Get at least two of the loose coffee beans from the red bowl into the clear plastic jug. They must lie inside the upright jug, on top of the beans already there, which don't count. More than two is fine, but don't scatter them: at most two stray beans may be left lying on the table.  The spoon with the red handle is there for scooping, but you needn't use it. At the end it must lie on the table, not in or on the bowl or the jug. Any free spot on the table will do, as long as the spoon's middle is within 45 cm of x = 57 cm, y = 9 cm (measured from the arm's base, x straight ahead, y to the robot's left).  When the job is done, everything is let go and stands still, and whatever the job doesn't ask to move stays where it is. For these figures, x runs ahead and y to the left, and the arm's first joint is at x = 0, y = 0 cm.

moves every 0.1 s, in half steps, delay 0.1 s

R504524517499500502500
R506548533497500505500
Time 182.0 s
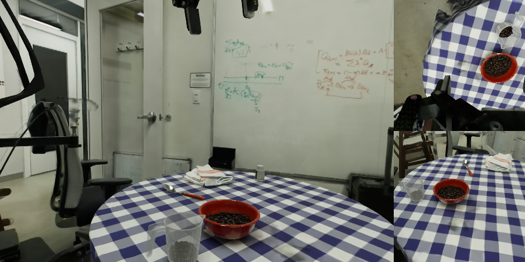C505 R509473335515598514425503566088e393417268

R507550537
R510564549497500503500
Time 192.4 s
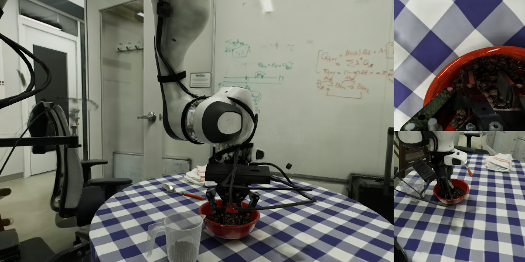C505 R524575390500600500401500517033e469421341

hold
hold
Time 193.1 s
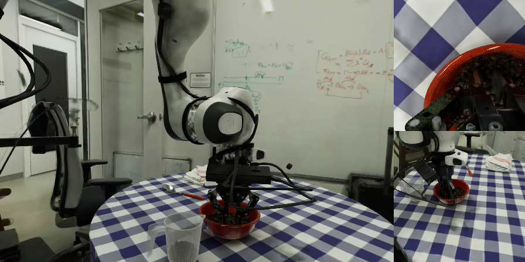C505 R524575391500600500401500517015e469421341

R499504494500500500490
R499502494500500500494
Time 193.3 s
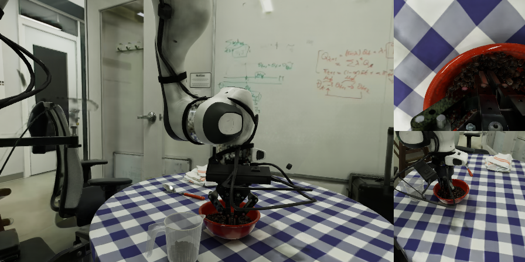C505 R524575391500600500401500517007e469422341

R499500494500500500494
R499500494500500500494
R499500494
R499500494
R499500496
R497500497
R497492497
R497484497
R497458497
R497432497
R487386491
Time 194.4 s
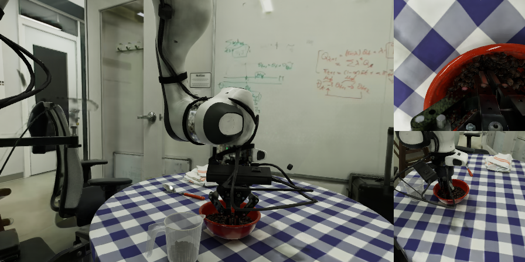C505 R525575391500600500401500517007e469421341

R476346485
R471362484
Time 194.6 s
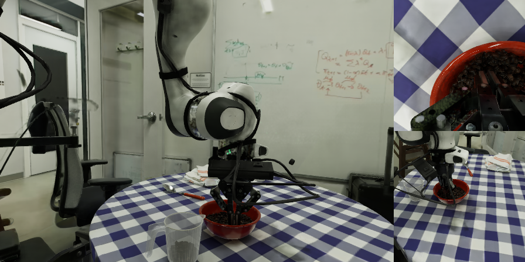C505 R525570391501600501402501518007e467419339

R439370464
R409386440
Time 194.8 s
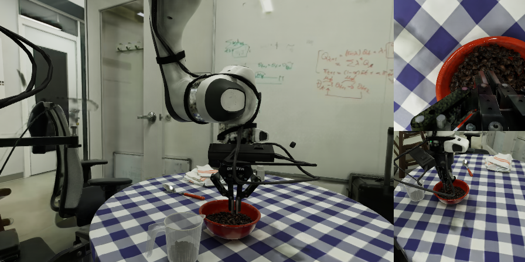C505 R525563390501600501402501517007e464415336

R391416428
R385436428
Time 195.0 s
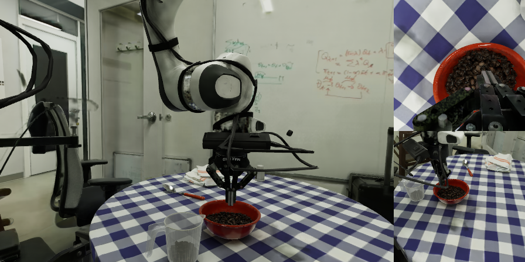C505 R521556386501600501401500517001e458410330

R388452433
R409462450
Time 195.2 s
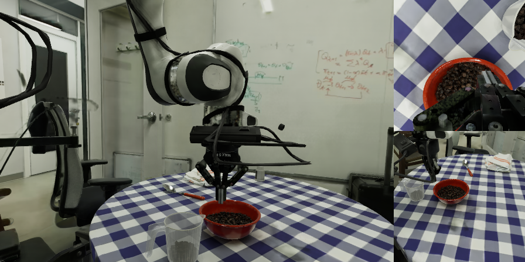C505 R516553382500600500401500517000e453407326

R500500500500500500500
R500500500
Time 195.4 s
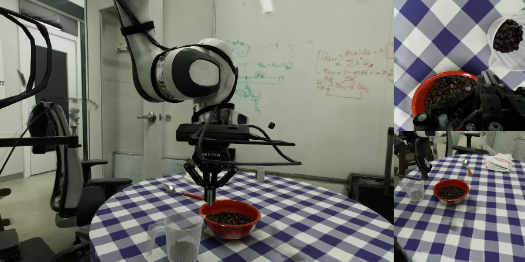C505 R508552377499600499401499517000e449404322

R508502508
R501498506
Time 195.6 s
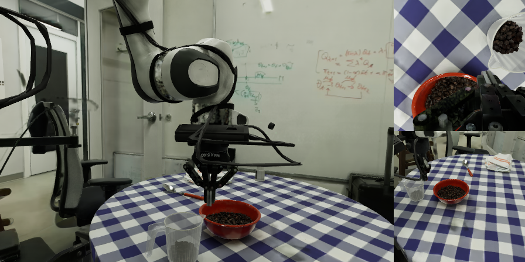C505 R508553376499600499401499517000e449404322

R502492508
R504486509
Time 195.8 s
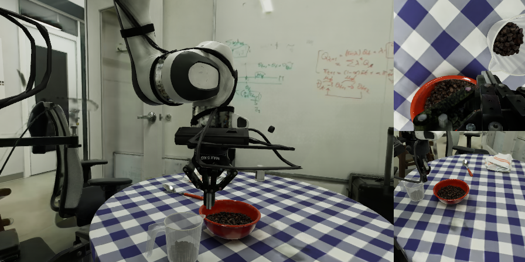C505 R508554376499600499401499517000e449405322

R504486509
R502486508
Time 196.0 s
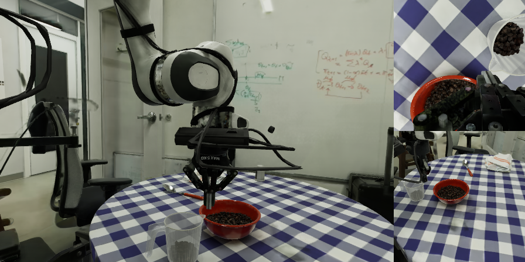C505 R508554376499600499401499517000e450405323

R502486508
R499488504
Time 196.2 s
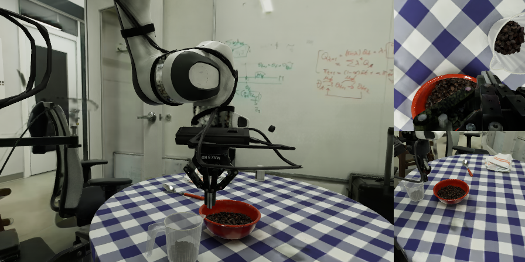C505 R509554377499600499401499517000e449405322

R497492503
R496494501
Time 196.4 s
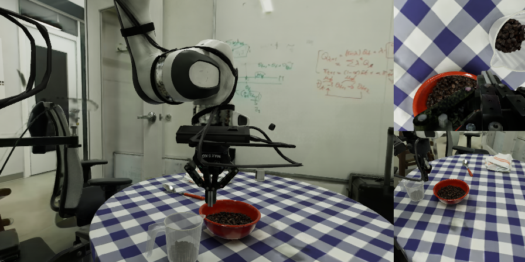C505 R509553377500600500401500517000e449405322

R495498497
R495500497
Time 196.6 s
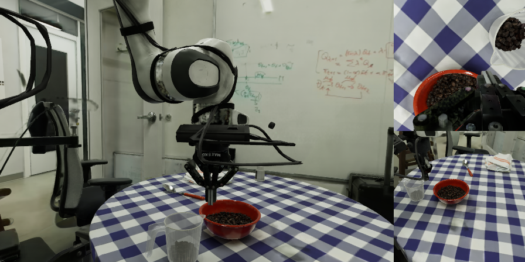C505 R509552378500600500401500517000e449405322

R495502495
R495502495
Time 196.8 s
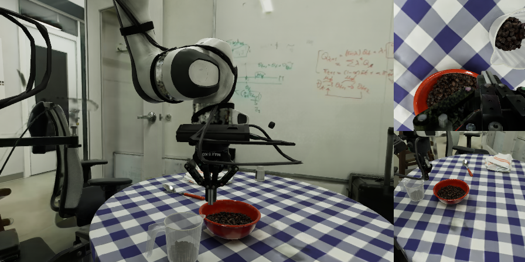C505 R509552378500600500401500517000e449404322

R510502514499500502540
R525502535500500500540
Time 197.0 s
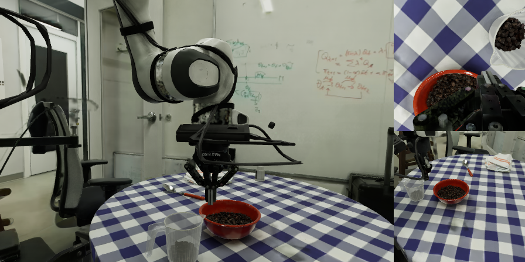C505 R509552378500600500401500517000e449404322

R543502555502500500540
R551508564500500500540
